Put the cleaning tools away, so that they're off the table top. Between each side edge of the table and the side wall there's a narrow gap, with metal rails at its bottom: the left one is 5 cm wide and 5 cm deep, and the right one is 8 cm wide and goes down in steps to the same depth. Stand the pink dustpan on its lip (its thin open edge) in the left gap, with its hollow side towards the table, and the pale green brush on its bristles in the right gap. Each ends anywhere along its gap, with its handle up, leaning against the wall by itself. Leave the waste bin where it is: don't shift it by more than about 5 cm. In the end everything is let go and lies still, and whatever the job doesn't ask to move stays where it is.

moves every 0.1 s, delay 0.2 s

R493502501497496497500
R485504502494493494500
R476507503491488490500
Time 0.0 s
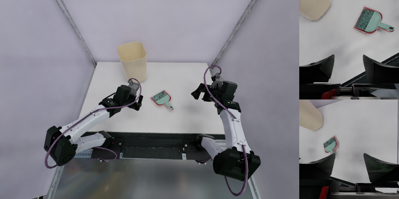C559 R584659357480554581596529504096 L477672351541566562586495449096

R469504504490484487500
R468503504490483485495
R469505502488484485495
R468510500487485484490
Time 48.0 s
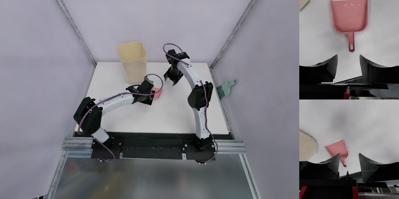C559 R542672392509596525575510435062 L495684359521583552594498465074

R501495499 L507498503498495503500
R500503499 L507498503498495503500
R500507499 L505497502499496503500
R499507499 L502496501499496502500
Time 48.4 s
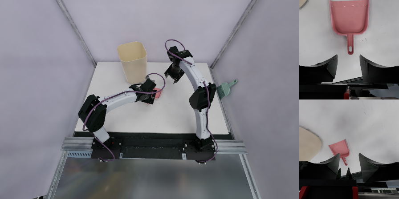C559 R543666392508595531575514436062 L497685361518584551595499468074

R499507499 L500495499499497502500
R499507499 L500493500500497502500
R499507499 L501493500
R500506499 L501493500
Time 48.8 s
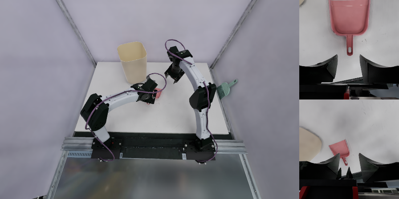C559 R543666392508595531575514435062 L498686361517585551595500469074

R500506499 L501494500
R500506499 L499498499
R500506499 L498501499
R500506499 L498502499
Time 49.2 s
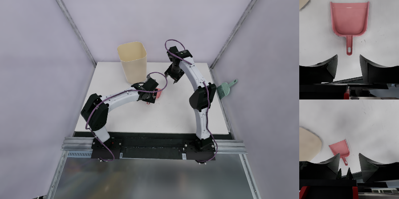C559 R542666392508595531575515435062 L499684362515584552596501471074

R500506499
R500505499
R500503499 L501499501
L501499501
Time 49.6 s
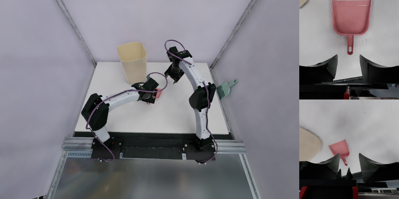C559 R542667392509595530575514435062 L498684361514585551596502471074

L501499501
L501499500
L501499501
L505508508501501499493
L507514514501502498493
L509519518501502498495
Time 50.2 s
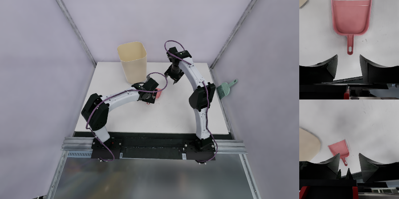C559 R542668392509595529575513435062 L498684361514585551596502471073

L508517517501502498500
L507514514501502497494
L506510514502502497494
L504509513502502497495
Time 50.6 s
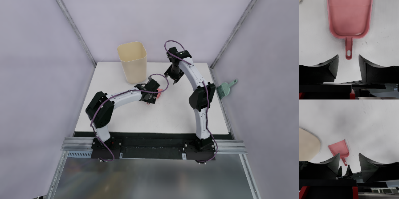C559 R542668392509595529575513435062 L500690364513585551596503470067

L503511511
L501512509
L500513508
L499513506499501498492
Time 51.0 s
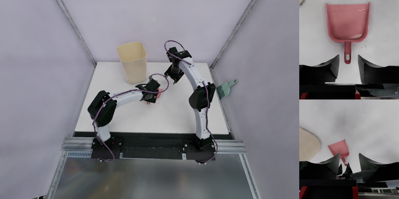C559 R542668392509595529575513435062 L502692366515584552595502470062

L499513505499501499492
L498511504499501499484
L497510502498501499489
L496509501498501499492
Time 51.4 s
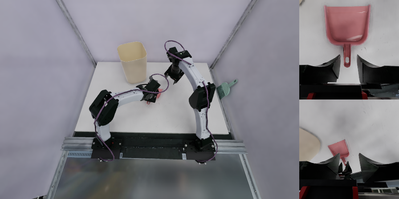C559 R542668392509595529575513435062 L503694368516583553595501470053

L496508501
L495508500
L495508500
L495508499498501500460
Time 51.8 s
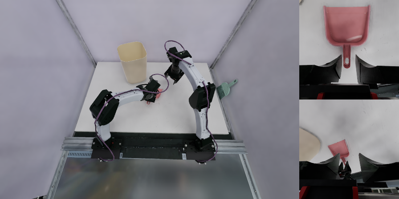C559 R542668392509595529575513435062 L503694368516583553595500470045

L496508498498501501460
L498506497499501501469
L498505497499501501475
L498505497499500501475
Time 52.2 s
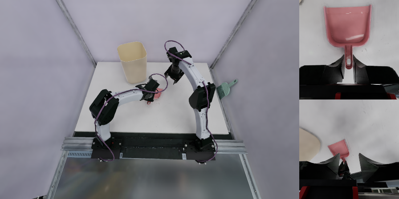C559 R542668392509595529575513435062 L502695369517583553595500469026

L497505496498500502475
L497505496
L497505496
L497504496
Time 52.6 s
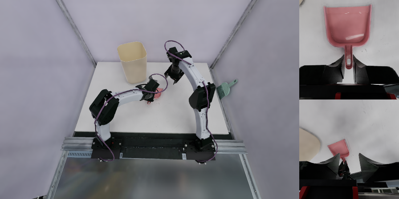C559 R542668392509595529575513435062 L503695370518583553595500469026

L497504496
L497504496
L497504496
L497504496
L497504496
L497504496
L497504496
L497504496
L497504497
L497504497
L498503497
L498503497
L498503497
L498503498
L498503498
L498503498
L498503497
L498503497
L498503497
L498503498
L498503498499500501515
L498503498499500501515
L498503498499500501515
L505492504503500497500
L512479513508500493500
L514477515509500492500
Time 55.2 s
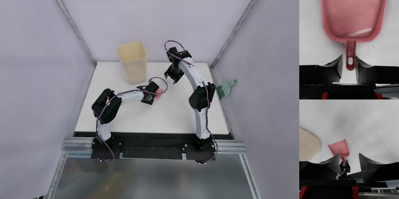C559 R542668392509595529575513435062 L498702365511588546595505469040

L514477515508500492500
L512482513508500493500
L510489510506500494500
L507498507504500496500
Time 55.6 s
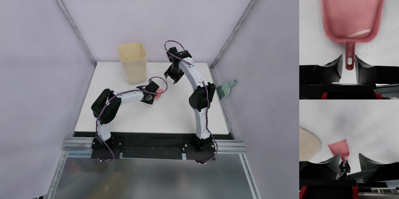C559 R542668392509595529575513435062 L500700366513587548595503469040

L502505503
L500507501
L498507499
L498507498
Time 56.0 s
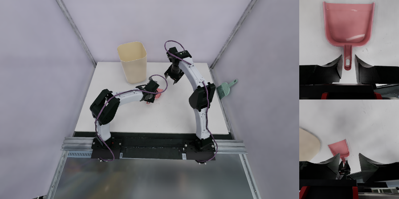C559 R542668392509595529575513435062 L502697369518583552595500469040

L498507498
L498507498
L498506498499500502460
L498505499499500501460
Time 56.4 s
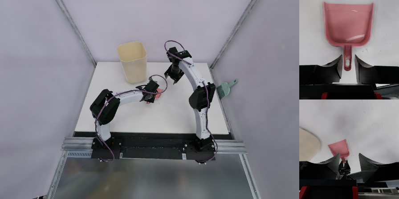C559 R542668392509595529575513435062 L502697369518583553595499469040

L499505499499500501473
L498505499499500501475
L499504499499500501475
L499504499499500501475
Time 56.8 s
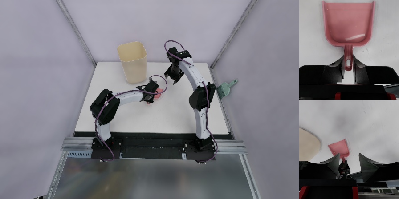C559 R542668392509595529575513435062 L502698369518583553595499469026

L499504499
L499504499
L499504499
L499504499
L499504499
L499504499
L498504499
L498504498
L498503498
L498503498
L498503498
L498503498
L498503498
L498498498
L498493498
L498484498
L499474498
L498457493498502503490
L499439489499505503490
L496423482500509504490
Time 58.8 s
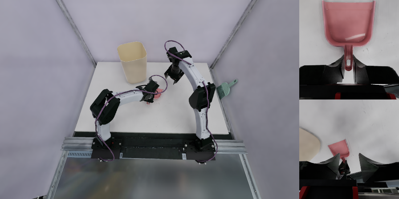C559 R542668392509595529575513435062 L502697368516584551595501469026

L498429487503508500490
L496418481505512500490
L486415478505516502490
L489429483504514502490
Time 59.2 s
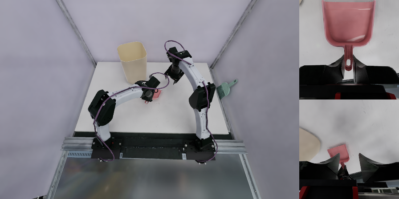C559 R542668392509595529575513435062 L498687364511589545593506465026

L480425482504516503490
L467429484504517506490
L452428484502520510490
L462437489504516506490
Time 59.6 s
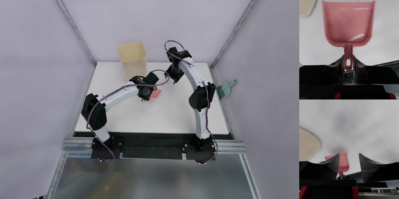C559 R542668392509595529575513435062 L493674358510590542588512454026

L460444495504514505490
L461453497504513506490
L457456498503514508490
L467458501504511504490
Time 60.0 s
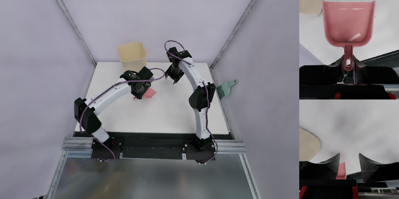C559 R542668392509595529575513435062 L481663355506592539579520441026

L466457502505512504490
L464457504505512504490
L457458505504513506490
L465460504505511504490
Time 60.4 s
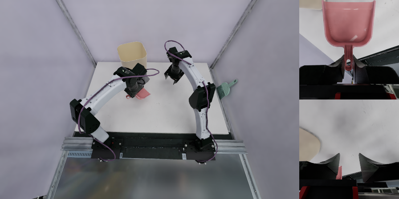C559 R542668392509595529575513435062 L470659356499594534570525433026

L464462504505512504490
L463464505504513505490
L456464508503514507490
L464465507505511505490
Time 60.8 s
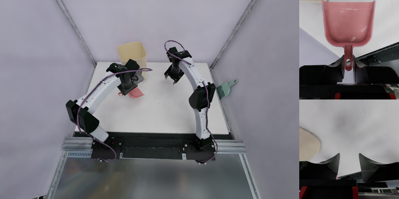C559 R542668392509595529575513435062 L459655358494595531562528427026

L465468508504512505490
L464471509502513506490
L457471512501514508490
L464473511502511506490
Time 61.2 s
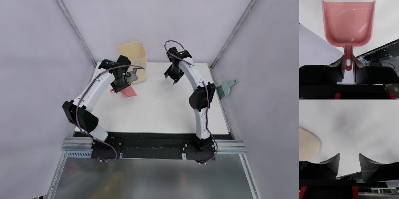C559 R542668392509595529575513435062 L448652360489595528553529421026

L466478511501512507490
L464480512500513508490
L458479515499513509490
L463478513501510508490
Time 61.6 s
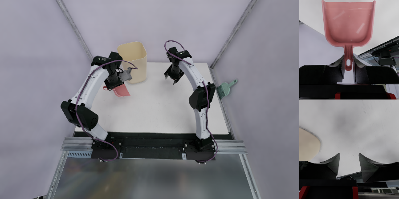C559 R542668392509595529575513435062 L437650364485596524544528415026

L464479514500511508490
L463479513500512508490
L457479516499513509490
L463480512500510508490
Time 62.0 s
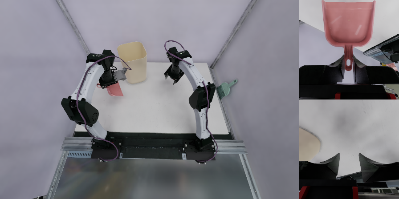C559 R542668392509595529575513435062 L426650368480596519536525410026

L463481513499511508490
L463482514498511508490
L456482516498512509490
L462482512499509508490
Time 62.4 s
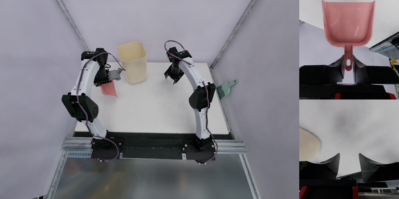C559 R542668392509595529575513435062 L415651373476596515527521406026

L463483511498510508490
L463482513498511508490
L457483515498511509490
L463483510499509508490
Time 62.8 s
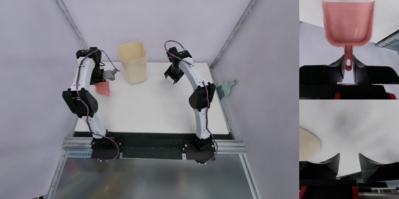C559 R542668392509595529575513435062 L404652378472595510519515403026

L462485510498509508490
L463485513498510508490
L460485517498511509490
L464485512498509508490
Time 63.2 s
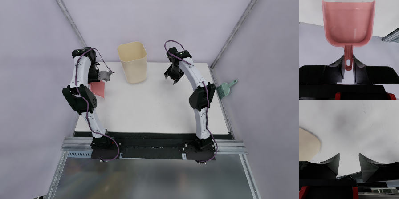C559 R542668392509595529575513435062 L393655382468595505511509401026

L468485509498508508490
L473482508499508508490
L476481508500507507490
L477481506501506507490
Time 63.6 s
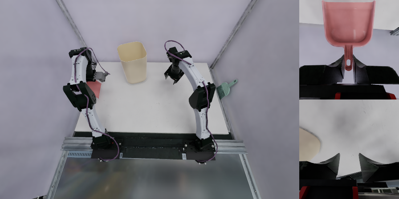C559 R542668392509595529575513435062 L384659386465594501504502400026

L479481504501505506490
L482479503502504506490
L484478504503503506490
L485478504503503506490
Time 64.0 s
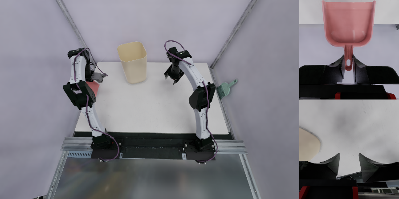C559 R542668392509595529575513435062 L379661388463593498499498400026

L486478503503503505490
L485478503503503505490
L487477502503502505490
L490476500504501505490
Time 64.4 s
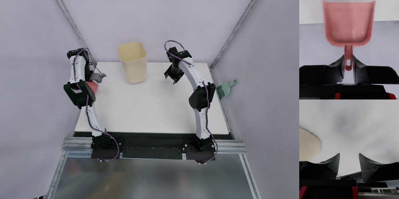C559 R542668392509595529575513435062 L376662389462592498497496400026

L493476499504501505490
L495475497504501504490
L495475497504501504490
L495475497504501504490
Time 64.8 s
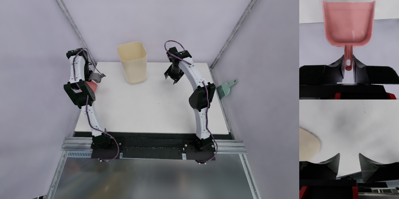C559 R542668392509595529575513435062 L374662390461592498496496400026

L495476497504500504490
L496478497504500503490
L498482497504500502490
L500487497503500501490
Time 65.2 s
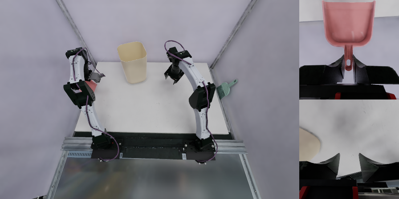C559 R542668392509595529575513435062 L373660390459591499495496400026

L501491498
L501497499
L501503500
L500505501
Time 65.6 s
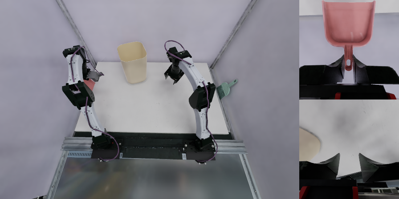C559 R542668392509595529575513435062 L373655389457590502495500400026

L500505501
L501505501
L500505501
L500505501
L500505501
L500505501
L500505501
L497500505499500505490
L493495508499500511490
L489489513499500518490
L485484518500500524490
L482487523501500527490
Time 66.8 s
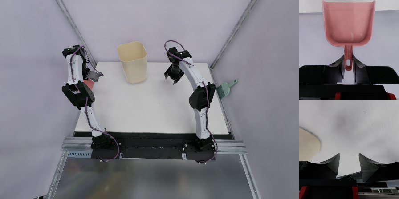C559 R542668392509595529575513435062 L371654389454589501496499400026

L480489525501500528490
L480501520501500523490
L480512514500500517490
L486520510499500511490
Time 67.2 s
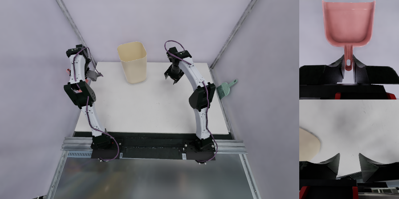C559 R542668392509595529575513435062 L367650393436577502496500400026

L491516509501500508490
L494515509503501506490
L496520507503501505490
L497526505502501503490
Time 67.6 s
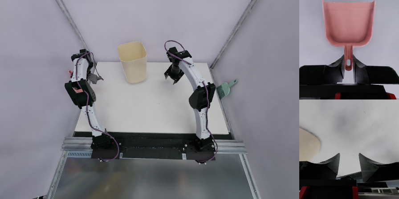C559 R542668392509595529575513435062 L364657395430572500496497400026

L496524504504500503490
L496510506505500503490
L495510505505500502490
L495508505505500501490
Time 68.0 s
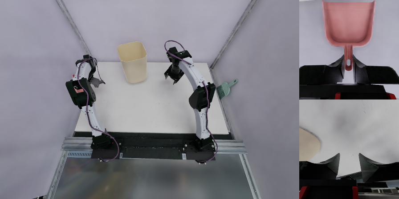C559 R542668392509595529575513435062 L363669395430572499496494400026

L495509503504500500490
L495511502503500498490
L495511503503500497490
L496513503502501496490
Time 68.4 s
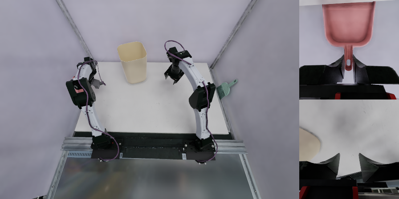C559 R542668392509595529575513435062 L362672396430571500496497400026

L498512503501501496490
L499513503500501496490
L499514503500501496490
L499516503500501496490
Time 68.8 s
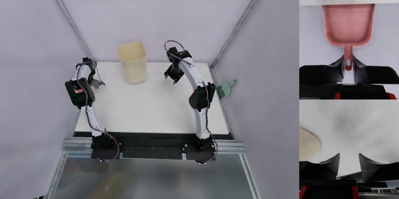C559 R542668392509595529575513435062 L361674396432573501497499400026

L498518503500501496490
L498519503500501496490
L499518503499501496490
L500517503499501497490
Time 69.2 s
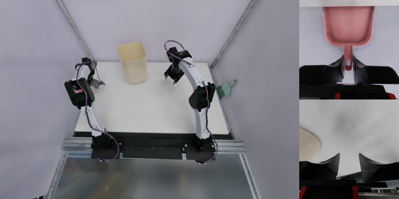C559 R542668392509595529575513435062 L361675396433575502497500400026

L500515503498501498490
L500512503
L500511502
L500510502
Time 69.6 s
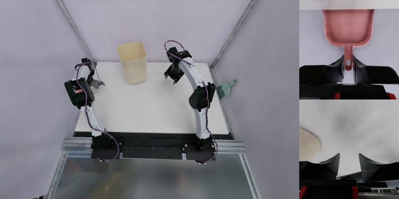C559 R542668392509595529575513435062 L360677396435576502497500400026

L500509502
L500506502
L500503501
hold
